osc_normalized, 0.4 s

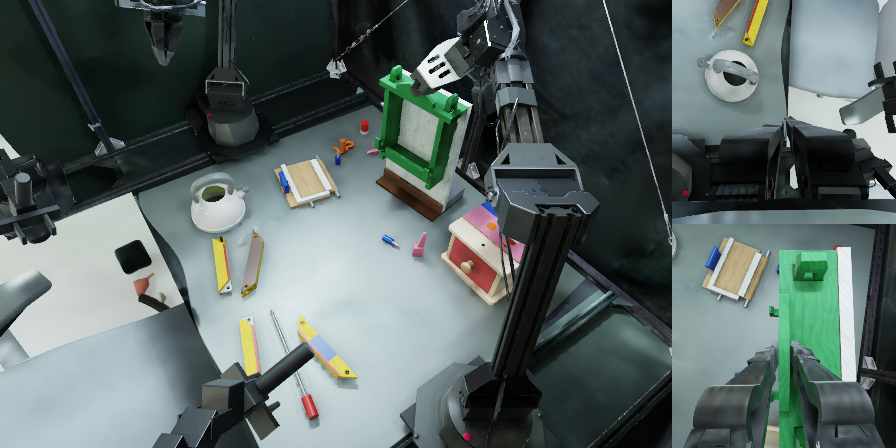R 222 5 324, -7 52 -85, 99 17 2, 8. L -154 305 364, -34 -33 -88, -93 -2 37, 0. Camera -311 -529 794, 35 55 -76, 84 -55 -1

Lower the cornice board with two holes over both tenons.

[0.006, -0.005, 0.015, 0.017, -0.006, 0.000, 0.02, 0.000, 0.000, 0.000, 0.000, 0.000, 0.000, 1.00]
